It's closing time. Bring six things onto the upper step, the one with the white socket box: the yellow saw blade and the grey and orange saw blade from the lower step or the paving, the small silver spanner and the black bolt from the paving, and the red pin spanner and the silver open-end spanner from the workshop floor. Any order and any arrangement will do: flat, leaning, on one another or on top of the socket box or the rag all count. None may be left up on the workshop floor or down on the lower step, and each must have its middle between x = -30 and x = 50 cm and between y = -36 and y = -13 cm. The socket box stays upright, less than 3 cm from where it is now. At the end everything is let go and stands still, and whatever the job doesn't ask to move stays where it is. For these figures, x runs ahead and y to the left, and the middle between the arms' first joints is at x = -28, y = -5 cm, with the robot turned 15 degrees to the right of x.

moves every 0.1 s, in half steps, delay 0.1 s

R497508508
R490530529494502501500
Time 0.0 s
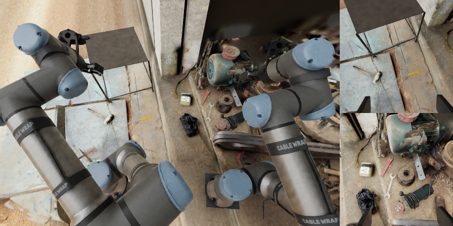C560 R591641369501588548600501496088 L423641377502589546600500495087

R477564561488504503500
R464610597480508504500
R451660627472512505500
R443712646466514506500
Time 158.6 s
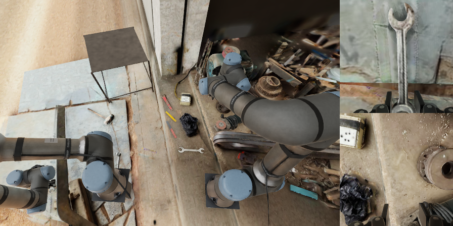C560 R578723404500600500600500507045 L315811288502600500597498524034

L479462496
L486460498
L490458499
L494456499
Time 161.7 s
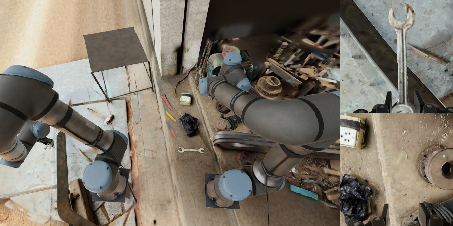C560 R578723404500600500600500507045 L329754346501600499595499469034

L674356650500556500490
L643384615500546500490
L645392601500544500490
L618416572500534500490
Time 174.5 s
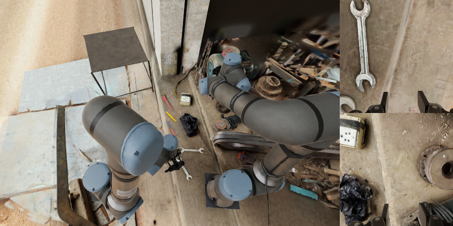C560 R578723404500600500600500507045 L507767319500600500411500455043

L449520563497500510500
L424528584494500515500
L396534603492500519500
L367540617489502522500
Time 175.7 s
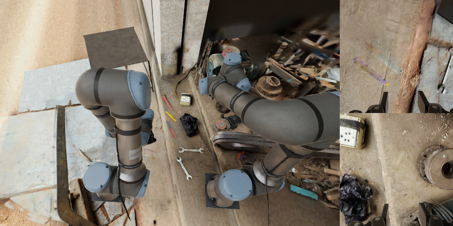C560 R578723404500600500600500507045 L455780350480596479412473460043

L247550475449504492500
L303538470459502493500
L306538447458502485500
L312538426459502479500
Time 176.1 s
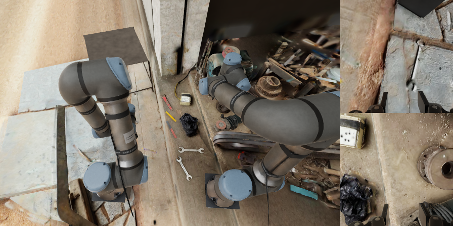C560 R578723404500600500600500507045 L428785348481590461411468467043

L307540403456502471500
L308540381455500465500
L324538364459500459500
L345536354462498456500
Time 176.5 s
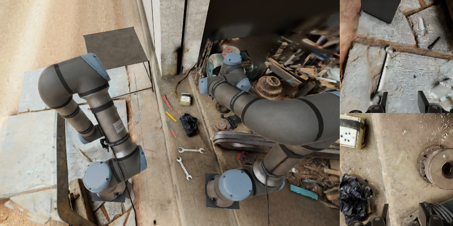C560 R578723404500600500600500507045 L405789337491583446408473473043

L369532353468498454500
L394530358474496453500
L417526369479496456500
L437522385485496462500
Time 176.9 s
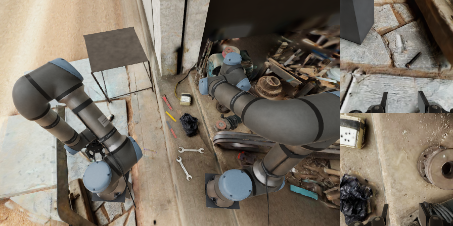C560 R578723404500600500600500507045 L389793320507576435404487475043

L456518407488498467500
L471512431493498477500
L482508456496498484500
L491506475497500490500
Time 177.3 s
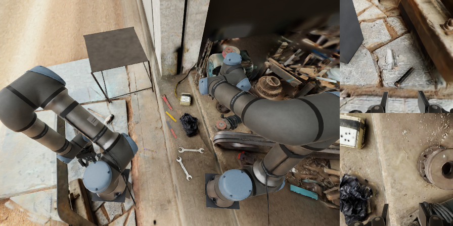C560 R578723404500600500600500507045 L384795309517571432403498474043

L496504486
L499504494
L500502496
hold
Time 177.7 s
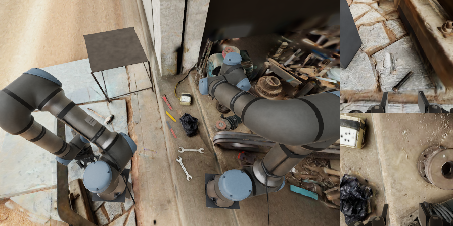C560 R578723404500600500600500507045 L383795308518571432403500474043

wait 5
L501508496500508502490
L505516489502516502490
L508524483502524502490
L509528479502530500490
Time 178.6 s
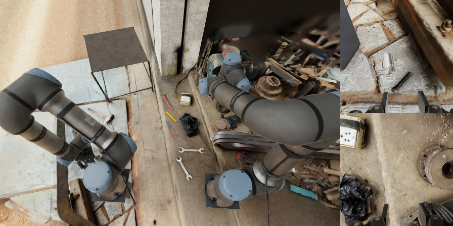C560 R578723404500600500600500507045 L383797307516571431402500478038

L511530474502534500495
L511532474502536500500
L511532472500536500500
L511532474500536500500
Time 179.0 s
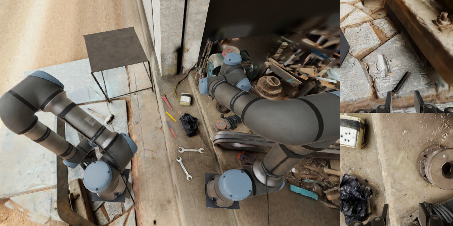C560 R578723404500600500600500507045 L385800304506571430400500492033

L507524479500528500500
L508522481500526500500
L508520481502526500500
L508520483502524500500
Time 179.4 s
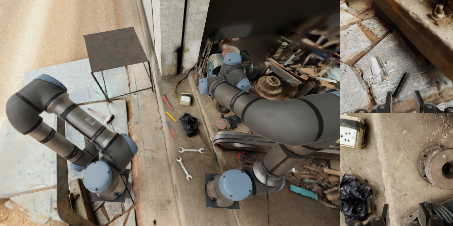C560 R578723404500600500600500507045 L385804301497571430400500504033

L506520483502524500500
L504518483500522500500
L504516483500520500500
L502516486500520500500
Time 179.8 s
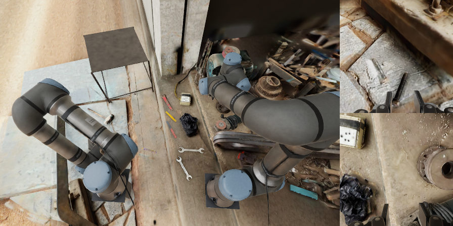C560 R578723404500600500600500507045 L386806299491572431401500514033

L503510490500514500500
L503510490500510500500
L501508490500506500500
L501508490
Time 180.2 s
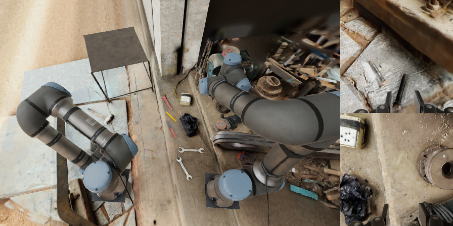C560 R578723404500600500600500507045 L386808298487572432402500520033

L501508490
L501508490
L501508492
L499506492
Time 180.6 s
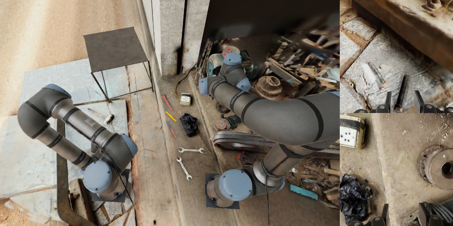C560 R578723404500600500600500507045 L386809297486572432402500520033

L499506494
L497504494
L497504494
L497504494
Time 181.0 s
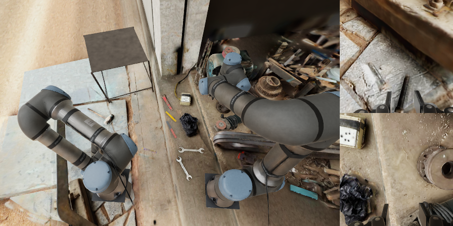C560 R578723404500600500600500507045 L386809296486572432402500520033

L497504494
L497506494
L499506494
L499506494
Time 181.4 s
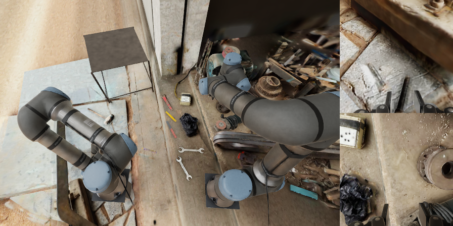C560 R578723404500600500600500507045 L386810295486572432402500520033

L499504494
L497504494
L497504494
L498502496
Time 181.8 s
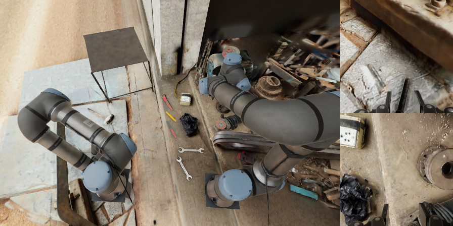C560 R578723404500600500600500507045 L386811294486572432402500520033

hold
hold
hold
hold
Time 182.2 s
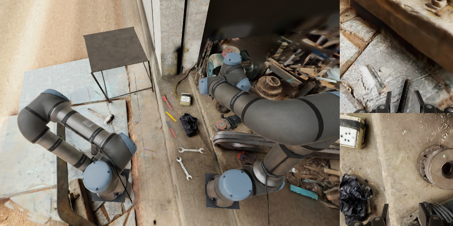C560 R578723404500600500600500507045 L386811294486572432402500520033

L498506498
L497512494
L497518492
L499520490
L499520492
L500518496
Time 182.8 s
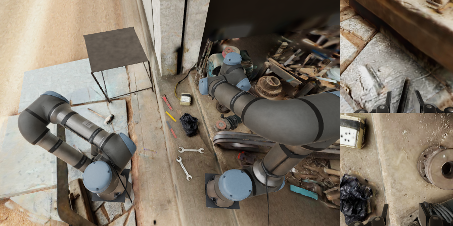C560 R578723404500600500600500507045 L386813293486572432402500520033

L500514498
L500510500
L500506500
hold
